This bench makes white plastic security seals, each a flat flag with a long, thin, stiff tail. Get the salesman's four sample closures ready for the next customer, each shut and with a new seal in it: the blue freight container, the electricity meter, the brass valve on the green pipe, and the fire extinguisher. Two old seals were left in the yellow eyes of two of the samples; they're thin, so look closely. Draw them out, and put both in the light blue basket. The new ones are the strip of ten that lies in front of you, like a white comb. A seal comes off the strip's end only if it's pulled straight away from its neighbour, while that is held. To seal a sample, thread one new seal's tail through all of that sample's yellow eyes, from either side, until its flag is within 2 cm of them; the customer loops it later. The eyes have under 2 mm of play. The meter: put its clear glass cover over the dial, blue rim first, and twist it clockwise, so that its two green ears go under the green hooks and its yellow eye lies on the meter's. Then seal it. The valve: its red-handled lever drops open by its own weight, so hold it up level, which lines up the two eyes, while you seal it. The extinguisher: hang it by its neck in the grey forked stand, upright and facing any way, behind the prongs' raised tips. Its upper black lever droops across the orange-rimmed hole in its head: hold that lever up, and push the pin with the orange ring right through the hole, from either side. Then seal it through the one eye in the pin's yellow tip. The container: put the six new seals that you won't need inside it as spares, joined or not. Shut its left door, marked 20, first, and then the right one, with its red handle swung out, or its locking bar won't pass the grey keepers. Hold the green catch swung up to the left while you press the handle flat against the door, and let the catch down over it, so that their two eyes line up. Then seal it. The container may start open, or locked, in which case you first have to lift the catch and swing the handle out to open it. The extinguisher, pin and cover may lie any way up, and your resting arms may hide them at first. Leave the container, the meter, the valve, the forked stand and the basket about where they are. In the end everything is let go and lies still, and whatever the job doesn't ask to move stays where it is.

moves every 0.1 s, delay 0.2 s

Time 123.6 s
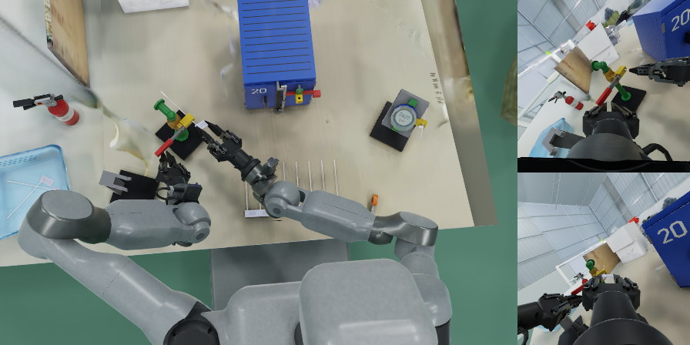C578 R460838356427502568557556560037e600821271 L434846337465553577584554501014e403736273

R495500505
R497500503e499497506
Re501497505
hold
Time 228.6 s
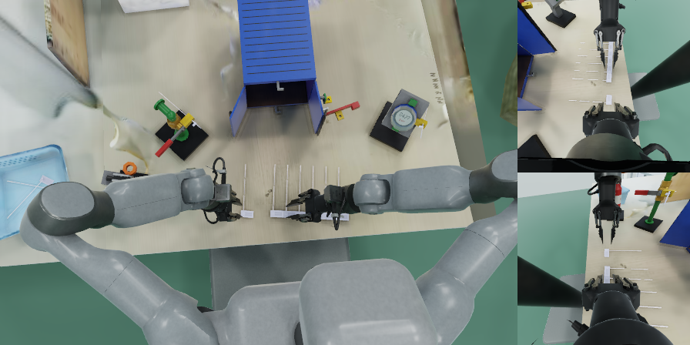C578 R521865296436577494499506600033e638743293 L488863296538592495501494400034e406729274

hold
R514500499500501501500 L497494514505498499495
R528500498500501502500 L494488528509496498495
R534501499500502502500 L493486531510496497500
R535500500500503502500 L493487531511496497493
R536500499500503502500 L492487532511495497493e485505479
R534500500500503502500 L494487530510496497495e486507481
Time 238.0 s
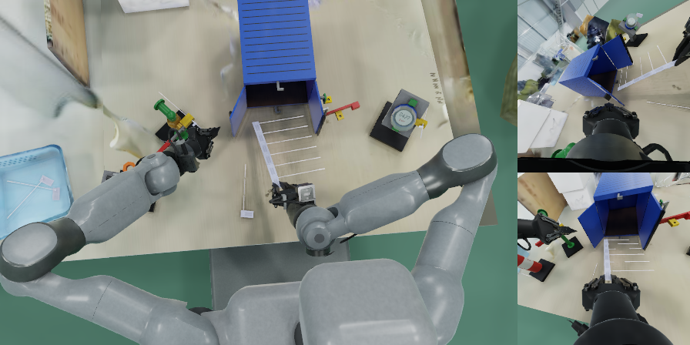C578 R512847318475583550597518518019e612758309 L474839353545564562531554422000e393737255

R481498534502507499490e468484512
R485498533502506498490
R488500533503505499490
R489502535505504500490
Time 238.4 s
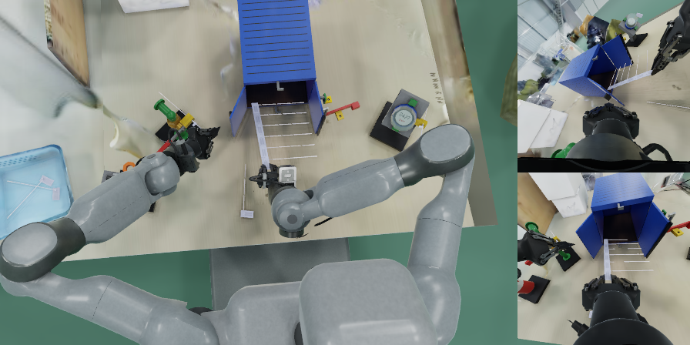C578 R505846331483583553598515508019e601756313 L474839353545564562531554422000e393737255

R492503530505503500490e485494504
R494507529505503500490e487495503
R494507534506502501490
R496507531506502501490
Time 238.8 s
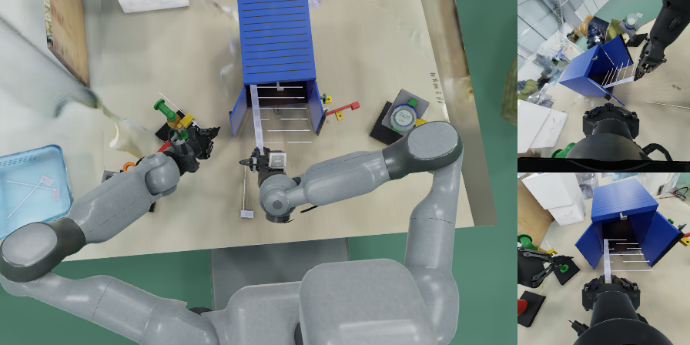C578 R502847343485579559599515505019e596755315 L474839353545564562531554422000e393737255

R498509529506502501490
R497511532507501501490
R499510528505501500490
R499511528505501500490
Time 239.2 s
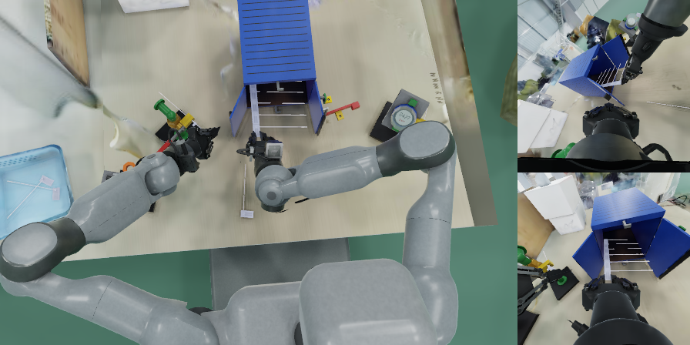C578 R500850357484573566598517505019e593757315 L474839353545564562531554422000e393737255

R497512532506500500490e496517498
R500512525505500499490e498518497
R501513524504500499490
R498514529504499498490
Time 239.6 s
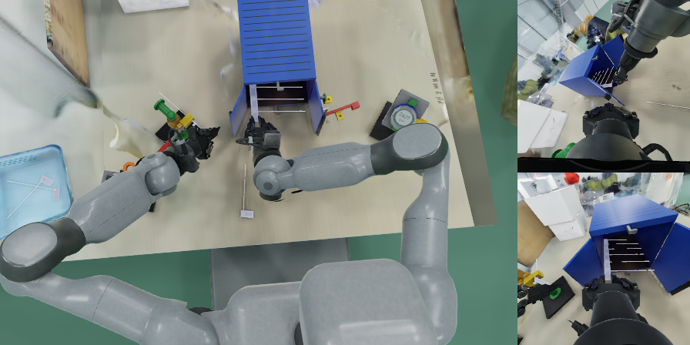C578 R499854368485568572598516505019e591761315 L474839353545564562531554422000e393737255

R501511522503499498490
R501513520503498497490
R501515522503497496490
R503512519502499496490e496513497
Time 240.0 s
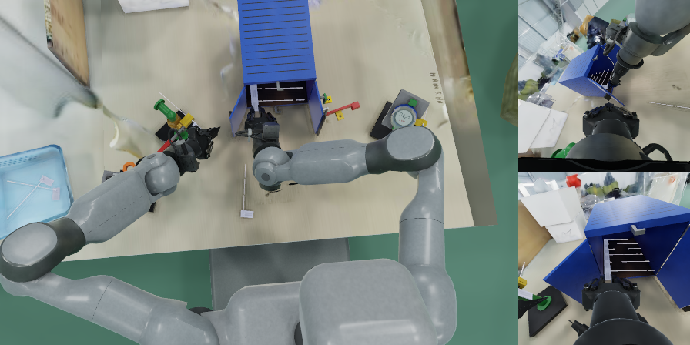C578 R498858377484565574599514509019e589765314 L474839353545564562531554422000e393737255

R502510515501499497490e497514497
R500511513501499498490
R502510514502499497490
R500509510501499497490
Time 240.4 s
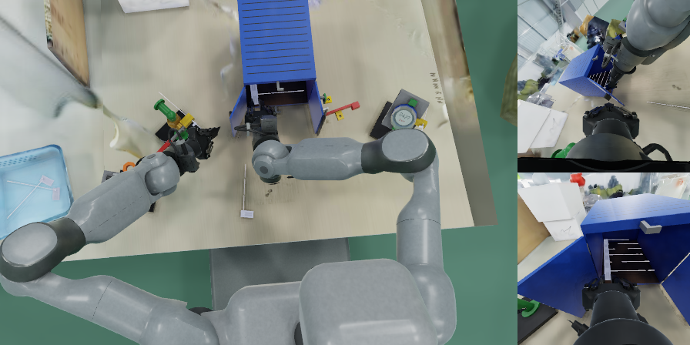C578 R500863384486564576599509511019e587769314 L474839353545564562531554422000e393737255

R500506507
R500506504e501511497
R500507501e502513496
R501510500
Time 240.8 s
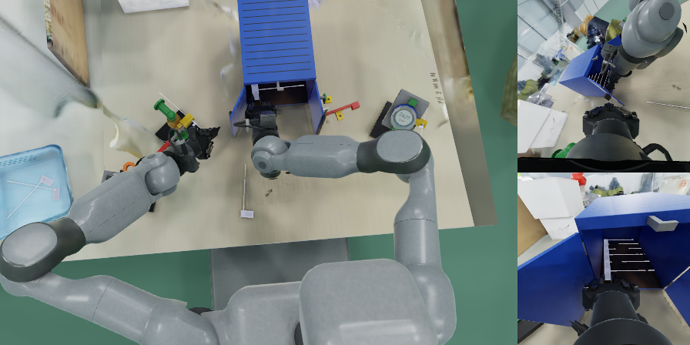C578 R499865388486563576599506513019e586771313 L474839353545564562531554422000e393737255

R502509501
R500508501501499499490
R499505501
R500503500e501507498
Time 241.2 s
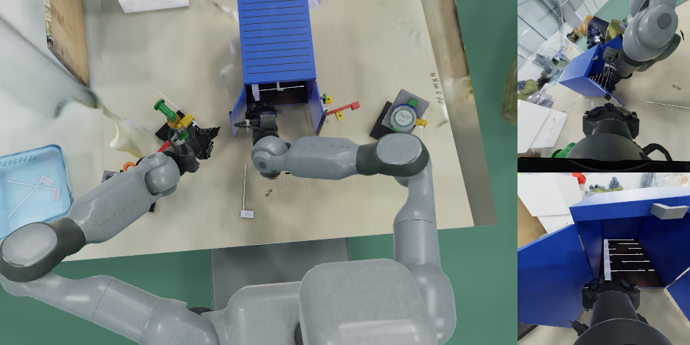C578 R500868388486563576599506513019e586774312 L474839353545564562531554422000e393737255

Re502506498
hold
hold
hold
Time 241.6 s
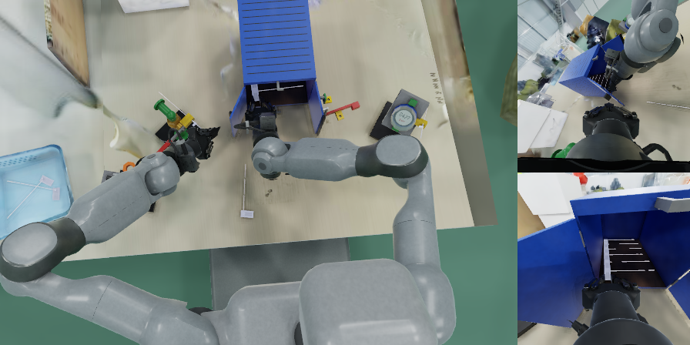C578 R500869388486563576599506513019e586776312 L474839353545564562531554422000e393737255

hold
hold
R500500500500500500514
R500500500500500500509
R500500500500500500507
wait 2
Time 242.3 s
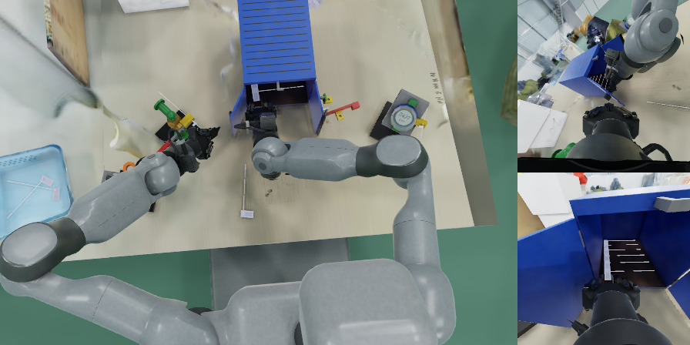C578 R500869388486563576599506513027e586776311 L474839353545564562531554422000e393737256

hold
R502490489 L504507507
R504481477 L509513514
R502480477 L510513514
R508481479501499503500 L507511511
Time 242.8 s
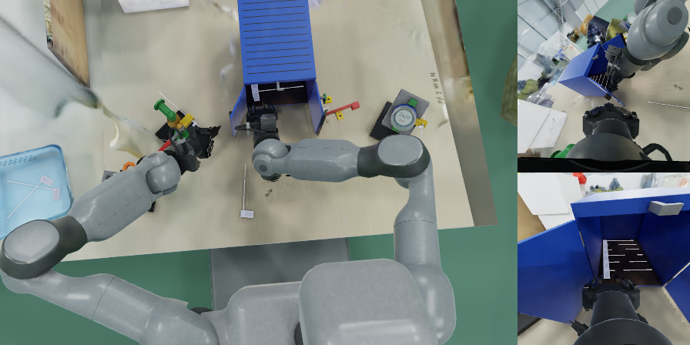C578 R501866383487563576599505513027e589774312 L476842356545564562531554422000e394738258

R515481477503499504500 L507510510
R517486480503499503500e528498495 L507508508
R520489481503496503492e534498492 L507503503
R526488480505495505492 L508501498
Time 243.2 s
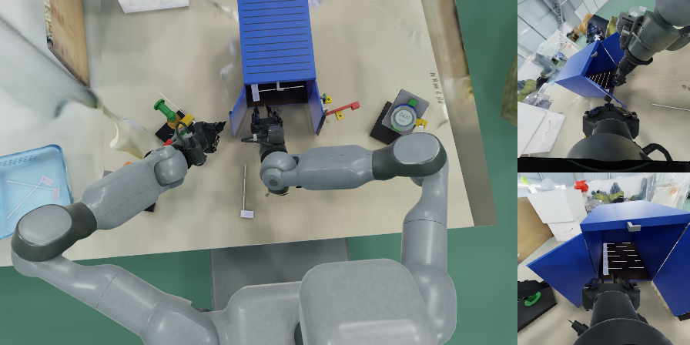C578 R504858375483560578599509515027e598771311 L478845360545564562531554422000e397740265

R532489479505494504494 L511500496
R532489478504493502495 L521500493
R530485478505493502500 L528500491
R529484477505493501500 L533500488e505510509
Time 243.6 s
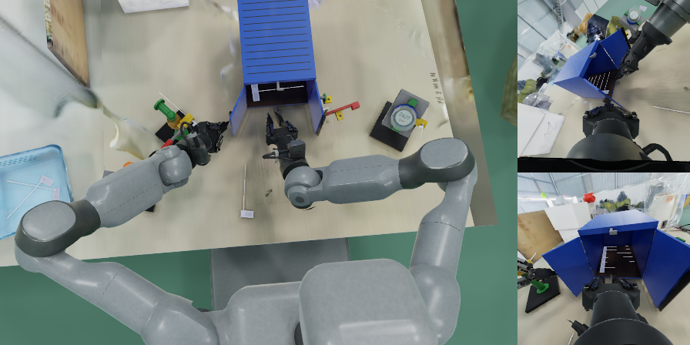C578 R513853367472553580596513525019e613769306 L481846360544564563531554422000e399741267

R530486477503495500494 L532500493e507512511
R530484479502496500495 L532499498
R529483479503496501500e539489475 L532499501
R531483480502498500500e537490473 L530500504
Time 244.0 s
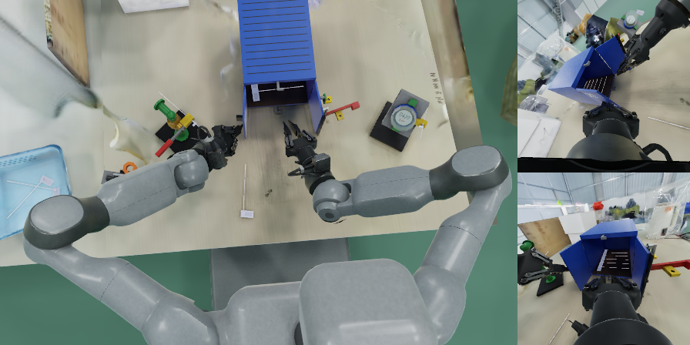C578 R524846358464547580593513534013e628763299 L493846358544564562531554422000e402743272

R533486480 L528500508
R530482482501500500500 L525499512
R531481486503499499494 L523499517
R534482489504500498494 L521499520e516510516
